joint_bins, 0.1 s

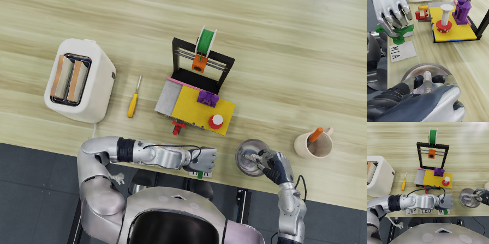R joints 38 -48 -16 -18 1 -12 15, 196 -221 95, 20 79 -57, 97 -25 0, 12, tips -6 82 131, -3 108 130, -11 81 86, -26 81 86, -39 85 77. L joints -39 35 -70 -26 61 -14 -29, 151 -56 73, 6 -5 -100, -2 -100 5, 13, tips 4 83 131, 2 111 132, 12 82 88, 27 82 88, 40 86 80. Camera 132 14 819, 17 1 -98, 19 -98 2

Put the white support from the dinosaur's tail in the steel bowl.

127 128 128 129 128 127 128 0 128 128 128 128 128 128 128 128 128 128 128 128 128 128 128 130 126 125 135 133 127 135 0 128 128 128 128 128 128 128 128 128 128 128 128 128 128 128
